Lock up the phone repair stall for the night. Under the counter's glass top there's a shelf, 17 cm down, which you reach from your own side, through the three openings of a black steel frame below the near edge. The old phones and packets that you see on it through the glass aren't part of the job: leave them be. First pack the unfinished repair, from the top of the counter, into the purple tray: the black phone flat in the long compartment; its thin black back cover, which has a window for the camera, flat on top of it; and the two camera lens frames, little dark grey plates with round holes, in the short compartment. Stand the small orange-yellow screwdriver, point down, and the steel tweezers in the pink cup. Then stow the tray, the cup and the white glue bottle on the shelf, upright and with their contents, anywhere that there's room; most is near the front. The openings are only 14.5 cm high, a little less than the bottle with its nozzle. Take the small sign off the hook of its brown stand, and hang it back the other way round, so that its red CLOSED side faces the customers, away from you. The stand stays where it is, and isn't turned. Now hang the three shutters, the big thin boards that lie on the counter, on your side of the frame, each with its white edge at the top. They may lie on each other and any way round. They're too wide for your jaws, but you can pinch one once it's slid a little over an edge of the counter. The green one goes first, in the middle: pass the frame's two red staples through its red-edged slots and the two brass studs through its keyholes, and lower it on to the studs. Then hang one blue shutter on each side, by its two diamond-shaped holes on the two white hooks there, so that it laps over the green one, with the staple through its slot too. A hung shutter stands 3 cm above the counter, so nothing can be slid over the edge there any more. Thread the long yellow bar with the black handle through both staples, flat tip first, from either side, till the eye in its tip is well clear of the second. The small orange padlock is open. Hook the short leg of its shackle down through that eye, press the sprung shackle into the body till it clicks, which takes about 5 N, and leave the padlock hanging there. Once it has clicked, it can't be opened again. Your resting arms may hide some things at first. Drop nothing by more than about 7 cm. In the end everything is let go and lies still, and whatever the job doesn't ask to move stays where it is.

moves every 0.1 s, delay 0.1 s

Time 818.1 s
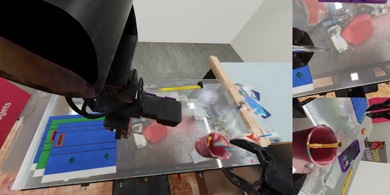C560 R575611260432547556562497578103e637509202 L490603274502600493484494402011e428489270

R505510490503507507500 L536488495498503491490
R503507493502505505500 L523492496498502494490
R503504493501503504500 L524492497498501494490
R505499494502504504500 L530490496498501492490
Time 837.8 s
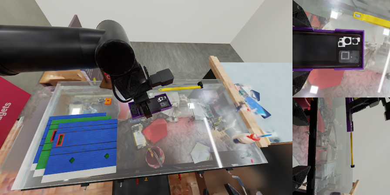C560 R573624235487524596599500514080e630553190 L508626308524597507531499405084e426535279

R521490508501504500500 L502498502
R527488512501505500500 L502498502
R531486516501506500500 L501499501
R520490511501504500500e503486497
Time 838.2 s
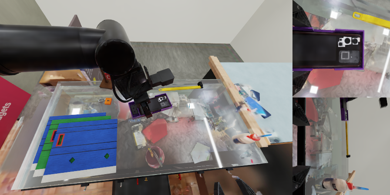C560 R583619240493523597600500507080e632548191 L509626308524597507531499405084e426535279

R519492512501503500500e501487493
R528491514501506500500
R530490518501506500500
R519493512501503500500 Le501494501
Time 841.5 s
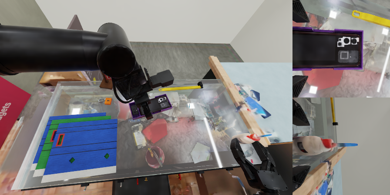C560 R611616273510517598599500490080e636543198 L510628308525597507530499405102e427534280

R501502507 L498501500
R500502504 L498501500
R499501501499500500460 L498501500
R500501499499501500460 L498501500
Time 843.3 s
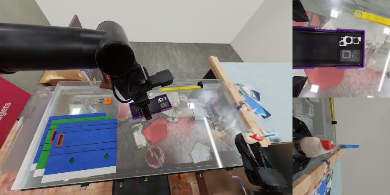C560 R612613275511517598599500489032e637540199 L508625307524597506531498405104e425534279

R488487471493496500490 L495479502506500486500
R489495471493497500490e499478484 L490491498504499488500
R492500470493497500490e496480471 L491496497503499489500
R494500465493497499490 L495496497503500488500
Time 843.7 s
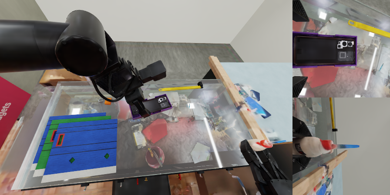C560 R607608266505523597600500494032e639531202 L507617308539591513530500405104e413533273

R491500463492496499490 L491498496503499488500
R490503464491495499490 L491498496504499487500
R489505464491494499490 L491499495503499487500
R490506464491494499490 L490500494503499488500
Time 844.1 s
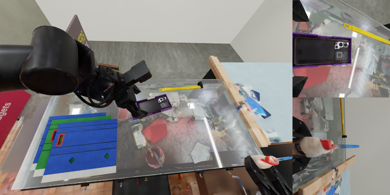C560 R603608253499533594600499501032e638524196 L505615308555582518530501405104e400537262

R489512466490494499490 L491500495503499488500
R488517467490494499490e498495496 L491500495503500488500
R486519469490494499490e499498496 L490500495503500488500
R487523474491495499490 L490500495502499488500
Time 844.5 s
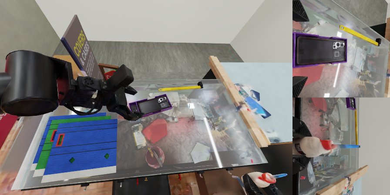C560 R598613239491546589599499511032e637522195 L502614307569569522530501405104e391541250

R485526478492495499490 L490501495502499488500
R484527481493495499490 L490501497503499488500
R484529484494496499490 L491502497502499490500
R484530486495497500490 L492503497501499491500
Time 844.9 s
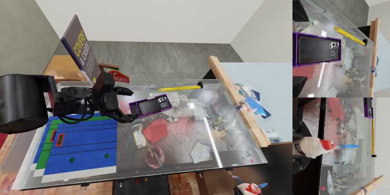C560 R592624230486556582598499518032e637525194 L500612306580555525530501405104e386543240

R484530488495497500490 L494501497502499492500
R484530489496497499490 L495503498501499496500
R483530491497498499490e489514475 L498502499
R484531491497499499490
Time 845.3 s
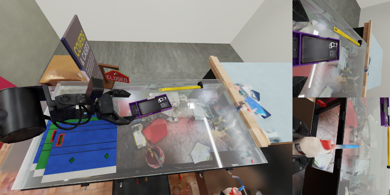C560 R585636225482561577597500523032e634531188 L497613305584548527531500405104e384545236

R484530492497499499490
R485527493497499499490
R487523494498499500490
R490519495498499500490
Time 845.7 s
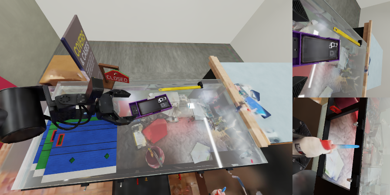C560 R579648221481565573597500526032e630537180 L497613305584548527531500405104e384545236

R494513497
R495510498
R494510497499500500490
R494509497
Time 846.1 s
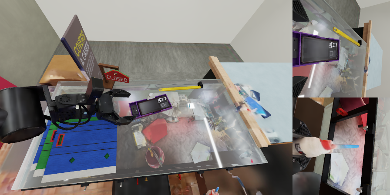C560 R577653220480566572596500526032e627541177 L497613305584547527531500405104e384545236

R495507498499500500490
R496507498
R496507498499499499490
R496507497
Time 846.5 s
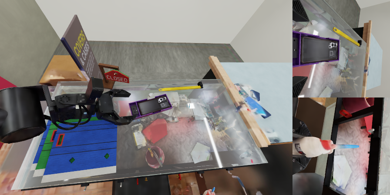C560 R575656219480567571596500527032e626542175 L497613305584547527531500405104e384545236

R495506498
R497504498
R498502499
hold
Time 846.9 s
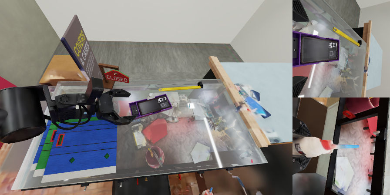C560 R574658218480568571596499527032e625544174 L497613305584547527531500405104e384545236

hold
hold
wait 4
R496500512499500500490 L504512501
R493501523498500500490 L507523501
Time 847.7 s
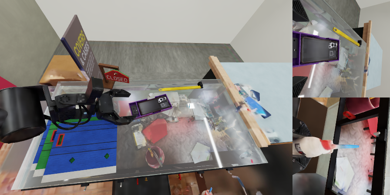C560 R574658218480568570596499527032e625544175 L498613305584547528531500405104e385546237

R491498534 L509531499
R490498535499500500490 L510530499
R490498536501500500490 L507519498
R490496537504500501490 L503508497
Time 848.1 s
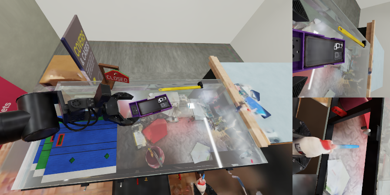C560 R570659229480570568596500528032e628545179 L501622306584547528531500405104e388550241

R491496537508500502490 L500502499500501500464
R491495537510500503490 L500502499500501500464
R492497536512501503490 L500502499500500500468
R492498535513501504490 L500502498500500500482
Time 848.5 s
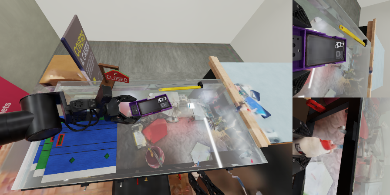C560 R566657243478562575596500528032e626550179 L501623306584547527530500405085e388551241

R496500522507501502490 L500502498500500500485
R497501520507501502490 L500502498500500500485
R495501520509500502490e483520492 L500502498499500500485
R495502521509500502490 L500502498
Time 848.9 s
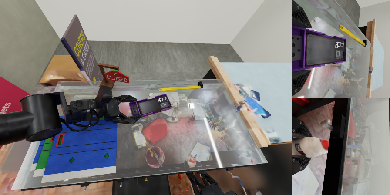C560 R563657252476551582596500528032e621558177 L501623306584547527531500405084e388551241

R500501515506501502490 L499502498
R500500513510501503490 L499502498
R498500511513501503490 L500502498
R498503509510501503490 L500502498
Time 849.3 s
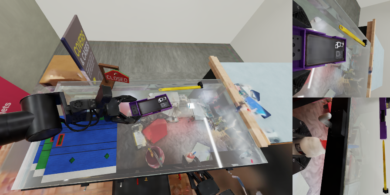C560 R562657258474539588596500528032e613566175 L501623306584547527531500405084e388551241

R500502509511501503490 L499502498
R499501509514500504490 L499502499
R500503507509501502490 L500502498
R501505506505501501490 L500502498
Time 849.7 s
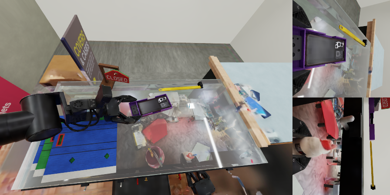C560 R561658260473523593596500528032e603577177 L501623306584547527531500405084e388551241

R501504504505500501490 L500502499
R500505503503500501490 L500502498
R500503503502501500521 L500502498
R501500501501501500521 L500502498
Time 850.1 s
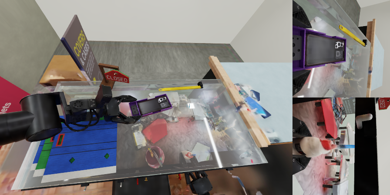C560 R561660261473518595596500528033e598583180 L501623306584547527531500405084e388551241

R502499501500501500517 L500502499
R503499502500500500507 L500502498
R504500501 L500502499
R502500500 L499502499
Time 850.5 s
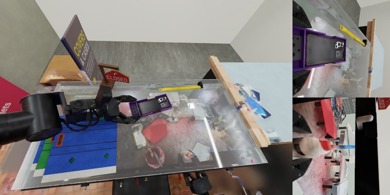C560 R561660262473517595596500528051e598583180 L501623306584547527531500405084e388551241

L499502499
L500502499
L500502499
L499502499
L499502499
L500502499
L500502499
L499502499
L499502499
L500502499
L500502499
L499502499
L499502499
L500502499
L500502499
R504498488 L499489497
R508496475 L498476496
R510498468 L491473487501499500490
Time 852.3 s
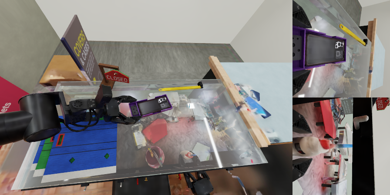C560 R562658259472516595596500528052e598583179 L501621305584548526531498405084e387550240

R509497469 L485477479502497500490
R507498476 L484487477501497500490
R508497474 L484491475501497500490
R510495469 L483494471500497500490
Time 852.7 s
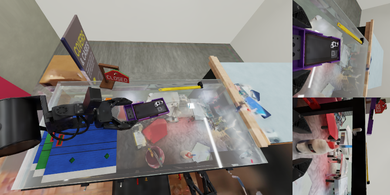C560 R565656247472517595596500528052e597581176 L496614297583548529534500406084e382544231

R512496464 L482495467499497499490
R508499477 L488496480
R503493481500500499536 L487496480500498500490
R500484477501498499536 L485494474501497500490
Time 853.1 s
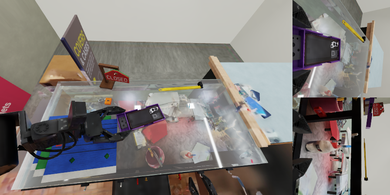C560 R568654236472517594596500529056e595580173 L490613287582548532537499407084e379540219

R502481471501498499528 L482495468500496499490
R503488481501499499511 L488497479
R497483491502498499500 L488497479500498500490
R488473494503495499500 L487495473501497500490
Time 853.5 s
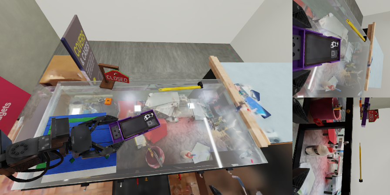C560 R567648228469515594595498531088e596575168 L484612277581548535540500408084e377534208

R485468490502493498500 L483496467499496499490
R492479493501496499500e513477490 L488498478
R491479498502495498500 L489498478499497500490
R484473501502492497500 L487496472501497500490
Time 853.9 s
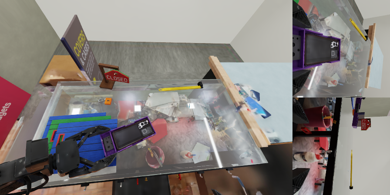C560 R563637226463513592592496538088e600565163 L479611267579547538543500410084e378528197

R483467501502491497500 L484497466500496499490
R490478500501495499500 L489499478499497500490e507488475
R489482507501494498500 L489500478499497500490e508488475
R483480514501492497500e522477506 L488495475501496499490
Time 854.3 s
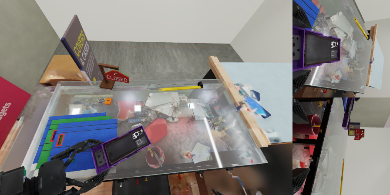C560 R557627227454512588588492547088e606554161 L474611256578548541547499412084e380521188

R482474519502491497500e526474509 L484497468500495500490
R488483511501494498500 L489500478499497500490
R489488515500494498500 L489500478499497500490
R486489523499492497500 L489498472500497500490
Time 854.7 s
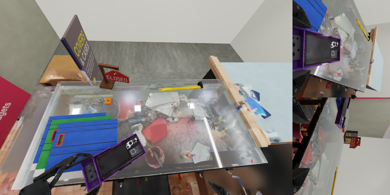C560 R551620233446512583583488555088e614547163 L469610246576547545550500414084e383515180

R483485530501491497500 L485500466499495500490
R488490518501494498500 L490500478499496500490
R489493520500494499500 L491501477499497500490e510493484
R487496527498493498500 L491499471500496499490e512494481
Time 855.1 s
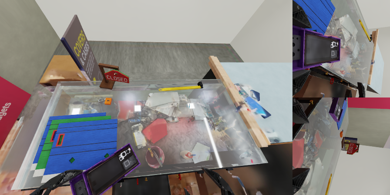C560 R545616243439514578576486563088e620544169 L465610236574548548554500416084e387511175

R484493533500492498500 L487502467500495500490
R489494521501495499500 L492501479500496500490
R490496522500495499500 L493501478500496500490
R487500528498494498500 L492500472501496499490
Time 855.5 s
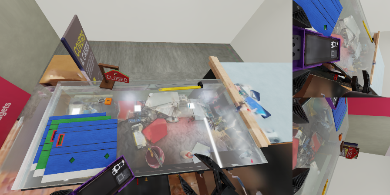C560 R541614253433517572571485569088e626544176 L461611225571548552559500419084e391509169

R484496535500493498500 L490504465500495500490
R489496523501495499500 L494502479500496500490e511500485
R489497524500495499500 L495503479500496500490e513502483
R486501529498494499500 L494503474501494499490
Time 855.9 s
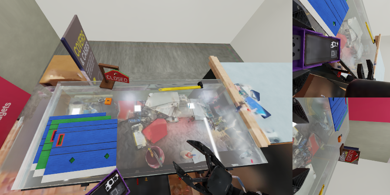C560 R536614263428520566565486575088e629547183 L458612214568548555563500422084e394509164

R483498534500493499500e503518520 L494506466500493500490
R489498523501496499500e500514511 L497504479500496500490
R489498524500496500500 L498506479500495500490
R485501528498494500500 L499507474501493499490
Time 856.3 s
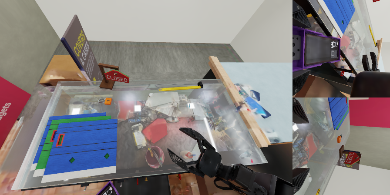C560 R531614274423522561559486580088e630552190 L455614203564548560568500427084e399511158

R483499535500493500500 L500511466500492499490
R489498524501496500500 L500507481501495500490e519512481
R489499525500497500500 L504511483501494500490e523515479
R485502528498495500500 L507515479501491500490
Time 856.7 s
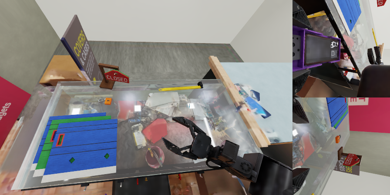C560 R525614284419523554553488584088e630559197 L455618192559548565574500433084e406516150

R483499535500494500500 L510520473500489500490
R489498525501496500500 L507512486501492499490
R488498525500496501500 L510515494501492499490
R484502528498495501500 L515521496501489500490
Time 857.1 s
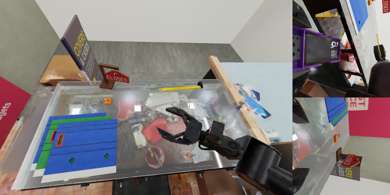C560 R520615294415524548547490588088e627567204 L458625184551548572582500442084e416525143

R481500536499495501500 L521525494501487500490
R487498525500497500500 L514515499502491499490
R487498524500496500500 L512515509501492499490
R483501526498494501500 L514520516501490500490
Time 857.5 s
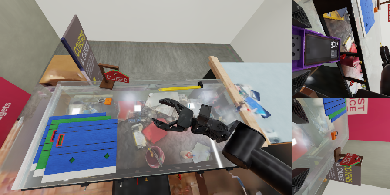C560 R514616304412524542541492591088e621576213 L463633182540548578589500454084e427534138

R480499534499494502500 L518522518501487499490
R486498524500497501500 L513514513501491499490e513517499
R485498524500497501500 L509510514501494499490e506512501
R481501526498494501500 L509510516501495499490
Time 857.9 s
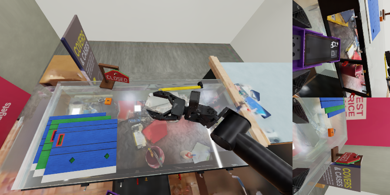C560 R508616314409524535535494594088e614583222 L467641187529548583594500467084e434541137

R478499533499494502500 L510511520501492499490
R486497524500497501500 L508506514501494499490
R484498522499496501500 L505500507
R482501523498494501500 L501498503e492502502
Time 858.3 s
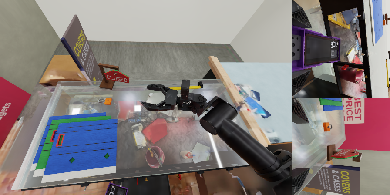C560 R501616323407523528528497596088e606587233 L470645192523548585596500474084e437544137

R481498525499495501500 L501498502e489502503
R485498521500497501500 L504497501
R490499513e484503513 L504498501
R492500510500498501500 L502498501
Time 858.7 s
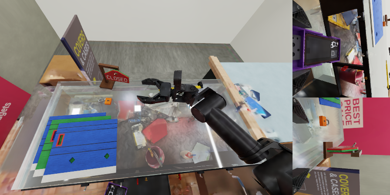C560 R495617331405522522522498597088e598589243 L470645192522548585597500474084e435544137

R492499510499497501500 L502498501
R493498511 L502498501
R493499509 L502498501
R494500506500498500500 L502498501e493501502
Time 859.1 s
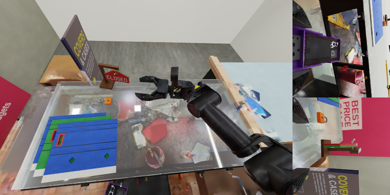C560 R492617335404521520520499598088e593589247 L470645193523548585597500474084e435544137

R494500505 L502498501e492501502
R494499507500498500500 L504498501
R494500506 L503498501
R496499504 L502498501
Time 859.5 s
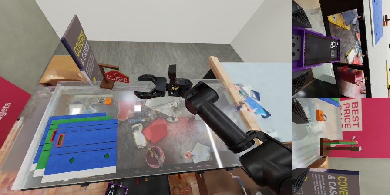C560 R490617337404521518518500598088e591589250 L470645193522548585597500474084e433545138

R498499501 L502498501
L502498501
L502498500
L502498500
L501499500
hold
L501499500
L502498501
L502498501
L501498500
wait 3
R489502502 L502502513503498499490
R479504504 L502505527506497499490
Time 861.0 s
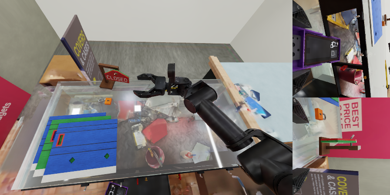C560 R489617338404521517517500598088e589589251 L470644193523547585597500474084e433546138

R471504504 L502507538508495498490
R470503506500500501500 L502507540509495497490
R479501504 L503505528506496498490
R480501504 L502506529505496499490
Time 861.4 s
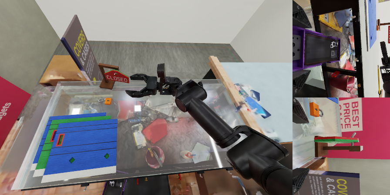C560 R479619339404521516517500599088e581589255 L471647205519538590598499480084e436554140

R476504506 L502508532505496499490e502522510
R478501504 L502506528504497499490e499519509
R491499502e498494509 L503507528502497499490
R500499502e505494507 L503509532501496500490
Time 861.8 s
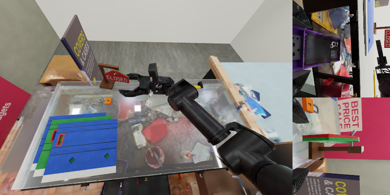C560 R471620340403520516517501599088e575589257 L471650216515534593599499484084e437561143

R502501501 L503505527502497500490
R491501503 L502505528501497499490
R482502505 L502510532500496499490e499514509
R483501503 L503504528502497500490e497513509
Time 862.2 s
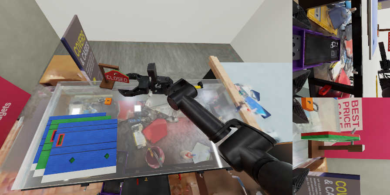C560 R469621341404521517517500599088e575587259 L472654226511534593599499489084e438565145

R493499502 L504504529502498500490
Re504494507 L503508532500497500490
Re505494507 L502504528501496499490
R502501501 L503502529502496499490
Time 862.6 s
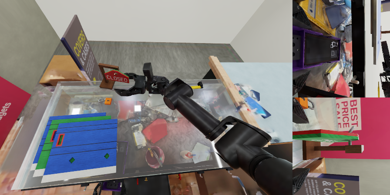C560 R465621342404520517517501599088e573586261 L473657237507534594600500493084e439570148

L504506532501496500490e500516512
L503502529501497500490e495514512
L504500526501498499490
L502503523
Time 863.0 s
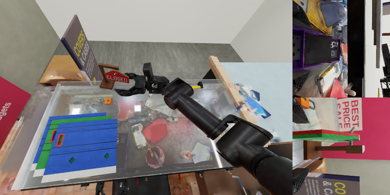C560 R465621342404521516517500599088e574586262 L474659247502533594600499498084e440575152

Re503495506 L502502523501498500490
Re504494507 L502501520501498500490
R500502499 L501500513e493509510
L500502509e491510511
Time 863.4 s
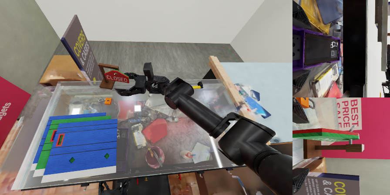C560 R466621342404520517517500598088e575585263 L474660254500534594600499501084e441578154

L502504509501500500490
L501505508
L501503507
L501504505e495508509
